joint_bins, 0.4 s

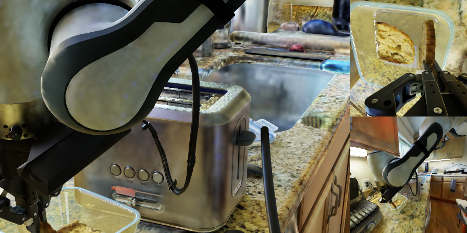R joints 15 24 8 -108 -27 134 43, 626 199 85, 19 -22 -96, 7 98 -21, 8. Camera 153 630 444, 49 -80 -33, -85 -52 0

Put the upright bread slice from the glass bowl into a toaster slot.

125 107 132 136 142 103 110 25
